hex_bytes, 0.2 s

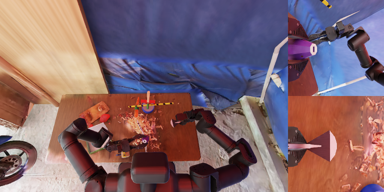R 283 1176 348, -20 98 2, -16 -5 99, 11. L -2 1072 189, 96 6 26, 21 41 -89, 44. Camera 1268, -1 90 44, 100 1 0

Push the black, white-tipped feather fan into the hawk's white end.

8A57BD7A97DD8807D1FFF7D68347A67C07DC80CFFF
